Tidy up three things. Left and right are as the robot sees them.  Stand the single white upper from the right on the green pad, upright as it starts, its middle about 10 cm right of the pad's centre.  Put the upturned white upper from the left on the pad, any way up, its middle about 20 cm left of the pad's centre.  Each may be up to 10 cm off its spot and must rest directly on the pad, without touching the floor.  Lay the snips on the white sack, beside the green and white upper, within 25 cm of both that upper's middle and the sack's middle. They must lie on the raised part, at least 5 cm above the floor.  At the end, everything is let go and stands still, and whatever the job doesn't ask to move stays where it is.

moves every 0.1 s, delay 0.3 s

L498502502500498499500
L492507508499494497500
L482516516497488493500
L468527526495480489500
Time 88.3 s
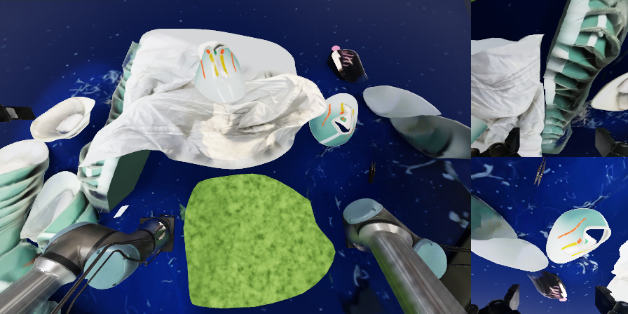C581 R658563284501588548400502498087 L391565282499588547400501497088

L450539534494471484500
L431552539493464480500
L410563540494457476500
L389574534495453472500
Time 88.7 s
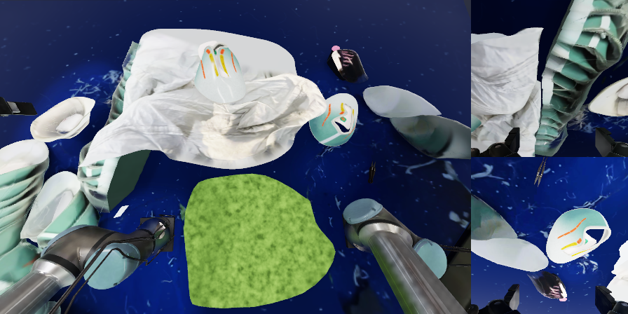C581 R658563284501588548400502498087 L387569285499589545401505488088

L409560524496462478500
L396565514498460477500
L386570502499459476500
L408556498500467481500
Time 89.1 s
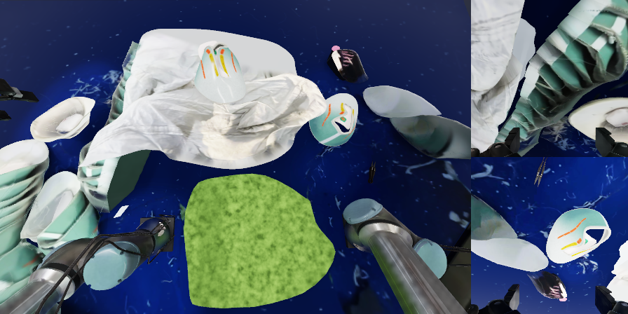C581 R658563284501588548400502498087 L368582295502592540413521456088

L397563486501464479500
L392566475502463478500
L414553477502471483500
L412556468503470482500
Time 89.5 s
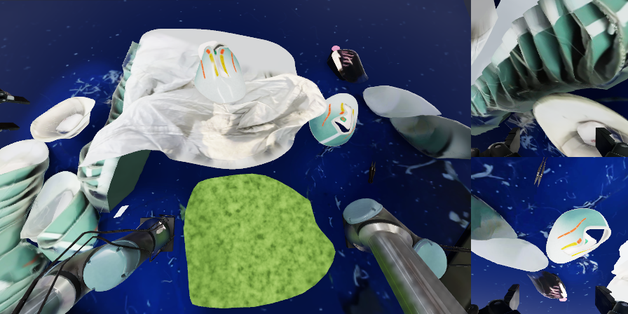C581 R658563284501588548400502498087 L343597297506591540437535431088

L418553463504472484500
L425550461504474485500
L440540466503479488500
L459528476502485491500
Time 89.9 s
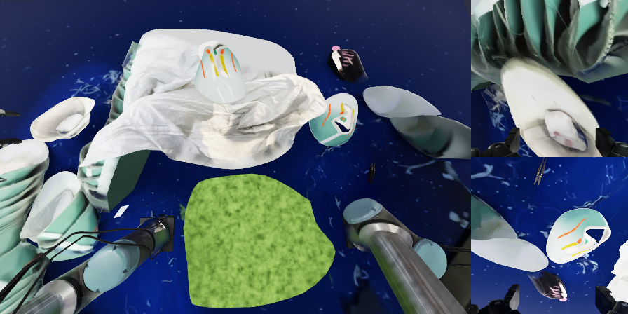C581 R658563284501588548400502498087 L321611292509589544463544418088

L476517485501491495500
L487509492501495497500
L494504496
L497502498
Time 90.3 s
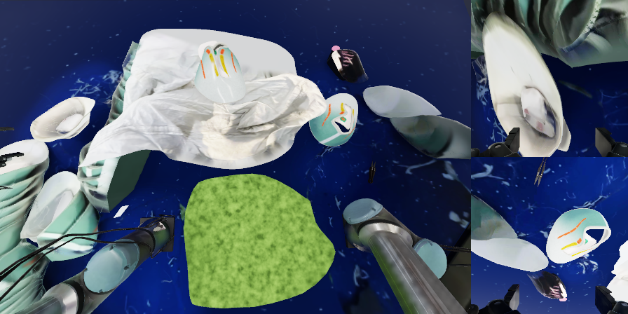C581 R658563284501588548400502498087 L305621284510587548484549414088

hold
hold
hold
hold
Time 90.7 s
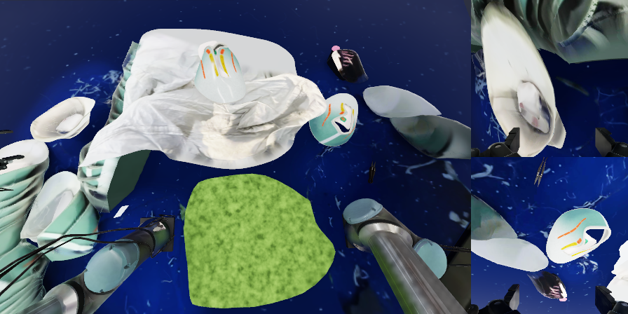C581 R658563284501588548400502498087 L303623282510587549487550414088

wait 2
L501504504500500500470
L502509507499500500470
L503514510499500500470
L504518512
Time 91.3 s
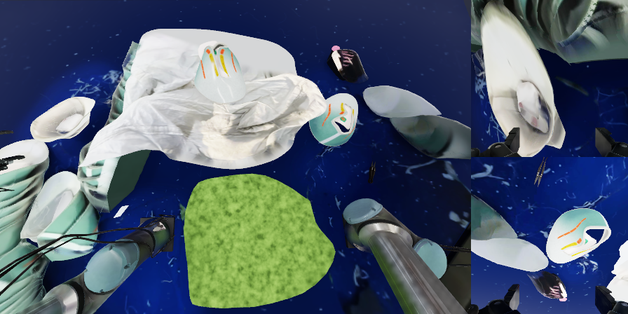C581 R658563284501588548400502498087 L303623282510587549488550414088

L504516511500500500479
L504517511500500500495
L503518511
L503519512
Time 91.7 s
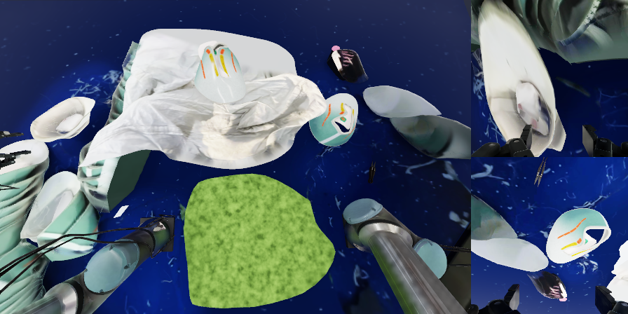C581 R658563284501588548400502498087 L304626284510587549488550414060

L502520512
L502517510
L502517510
L502516509
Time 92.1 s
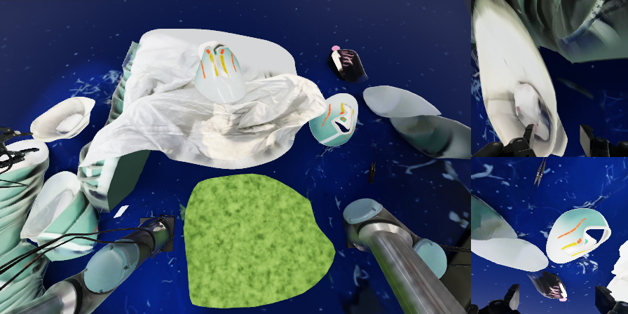C581 R658563284501588548400502498087 L304630287510587549488550414057

L502515509
L501515509
L501514508
L501513508
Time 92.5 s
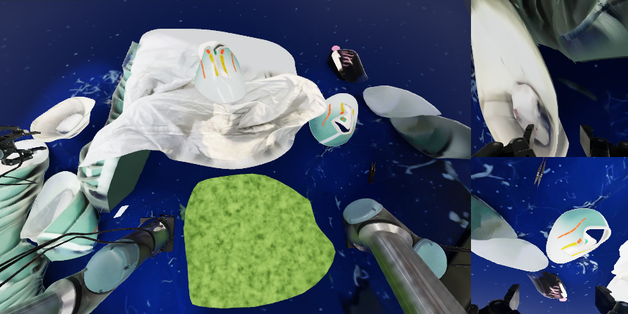C581 R658563284501588548400502498087 L305634289510587549488550414057

L501511506
L501508505500500501460
L501505503500500501460
L500502502500500500460
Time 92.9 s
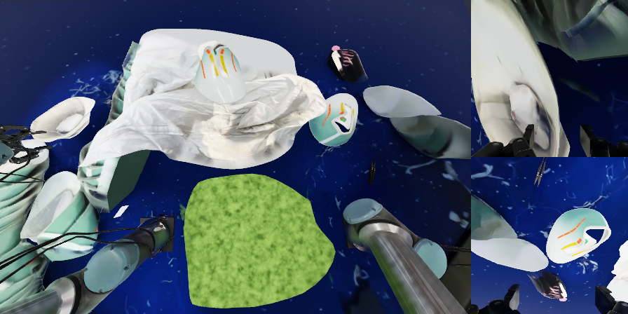C581 R658563284501588548400502498087 L305638291510587549488550414057

L500501501
L500500501500500500460
L500500500500500500468
L500499500500500500482
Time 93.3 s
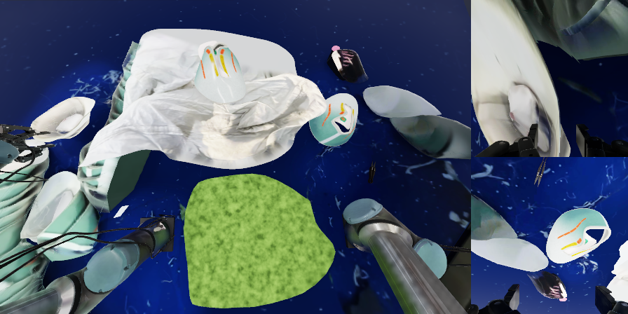C581 R658563284501588548400502498087 L305639292510587549488550414041

L500499500500500500483
L500499500500500500487
L500499500500500500493
L500499500500500500493
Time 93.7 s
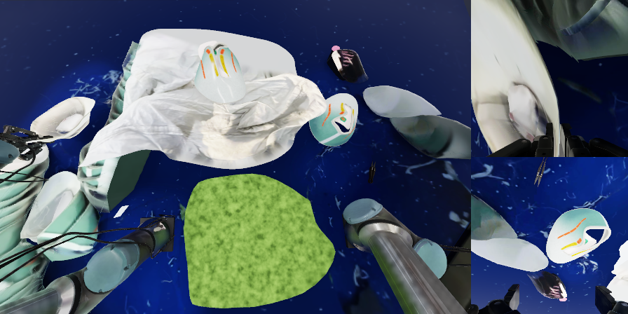C581 R658563284501588548400502498087 L305639292510587549488550414010

L500499500500500500493
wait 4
L500494501
L500488501
L500483500
L500479500
L500482500
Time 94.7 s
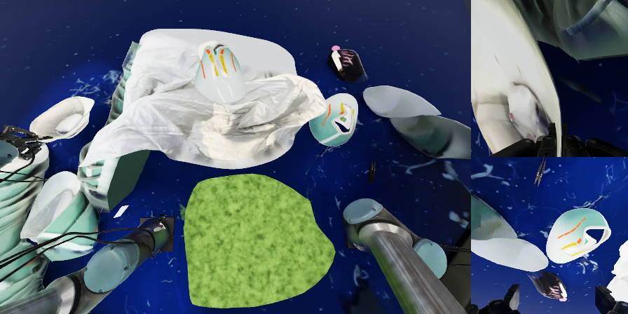C581 R658563284501588548400502498087 L305639292510587549488549414007

L500487500
L500493500
L500497500
hold
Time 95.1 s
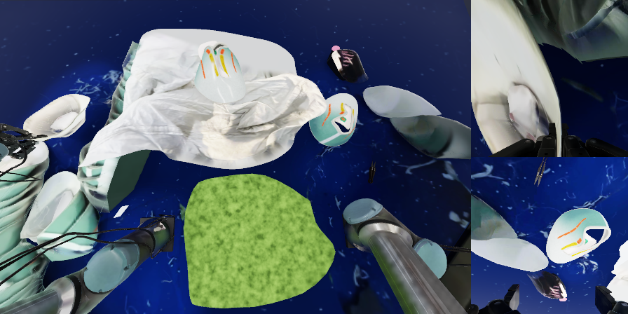C581 R658563284501588548400502498087 L305634292510587549488550414007

hold
hold
hold
L501496501
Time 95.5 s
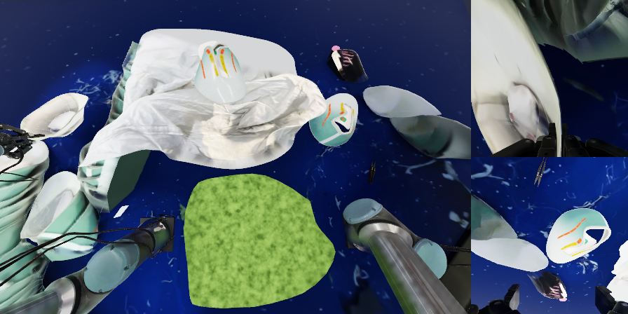C581 R658563284501588548400502498087 L305633292510587549488550414007

L505485503
L511466505500502500493
L520444506500504500493
L530422506500506500493
L541402503500507500493
L553386496500508499493
L544408495500507499493
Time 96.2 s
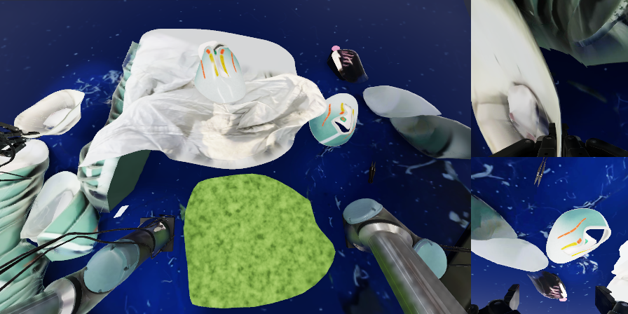C581 R658563284501588548400502498087 L308626293511587548487549414007

L552401487500507499493
L560395477500508499493
L571386466500509499493
L558409469500507500493
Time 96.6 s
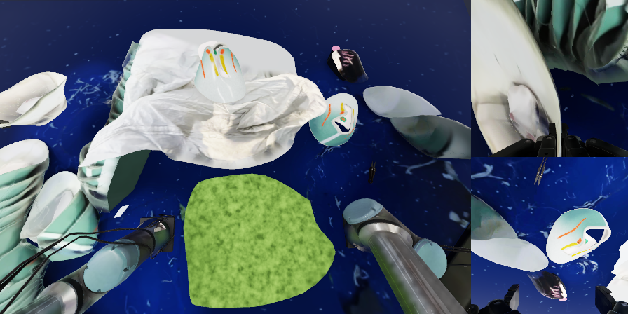C581 R658563284501588548400502498087 L318602293514587548482549415007

L563409460500507500493
L564413453500507500493
L567414446500507499493
L565421443500507499493
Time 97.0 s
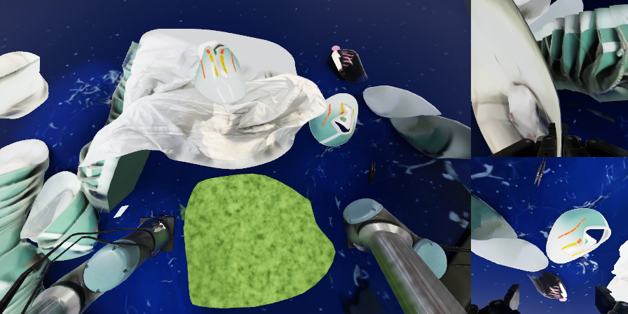C581 R658563284501588548400502498087 L333577287518587546477550416007

L557434447500506499493
L544452457500505500493
L529469471500503500493
L517483483
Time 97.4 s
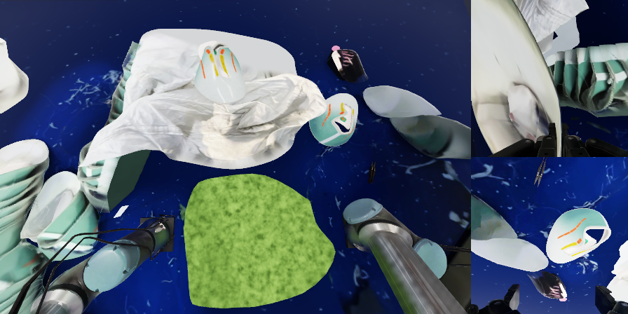C581 R658563284501588548400502498087 L348557276520587545473550418007

L509491491
L504496496
L502498498
hold
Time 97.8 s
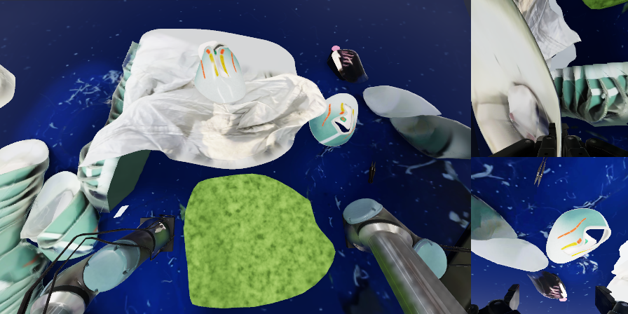C581 R658563284501588548400502498087 L356547267522587545470550419007

hold
hold
hold
L504501501500503500493
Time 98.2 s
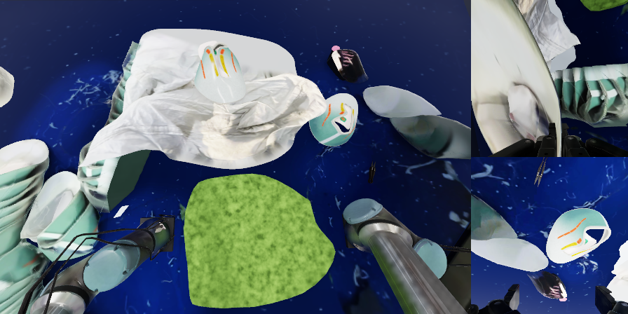C581 R658563284501588548400502498087 L357547266522587545470550419007

L519502503501510502493
L541503504502522504493
L567504503503535506493
L592507498505549507493
L611509490507561509493
L624511478509571509493
L628513464511578509493
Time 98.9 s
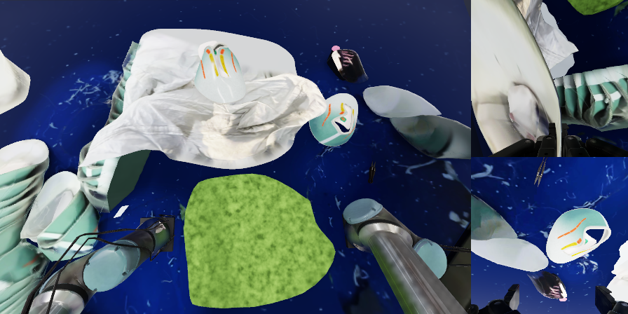C581 R658563284501588548400502498087 L366547267526587542456550425007

L598511468509561506493
L594512457510563505493
L587514449511564504493
L585515440512568503493
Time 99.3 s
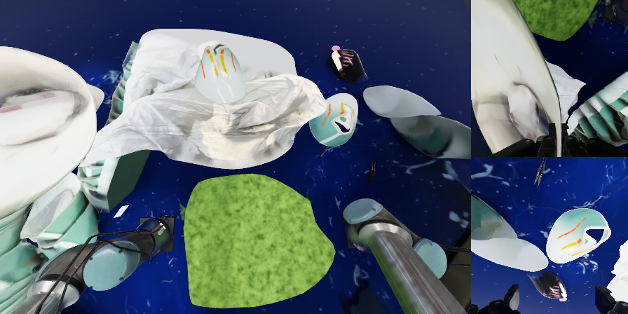C581 R658563284501588548400502498087 L394549264540587529421549464007

L577516434512569502493
L565515435512564501493
L549514442510554500493
L534511456508541500493
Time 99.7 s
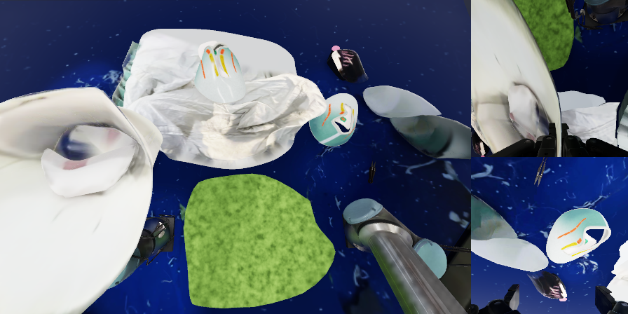C581 R658563284501588548400502498087 L416552252548587513412546514007

L521508471505526500493
L511505483503515500493
L506503491501508500493
L502502495500504500493
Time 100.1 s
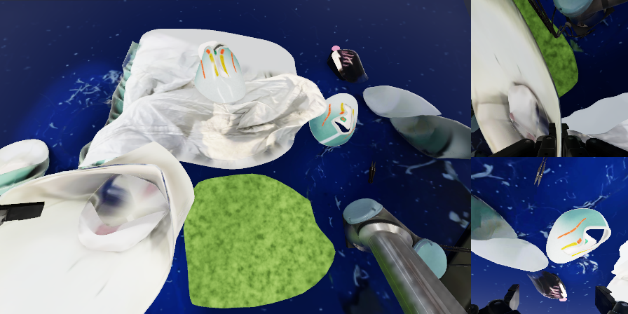C581 R658563284501588548400502498087 L429555238550587498429542556007

L501502498
L501502499
hold
hold
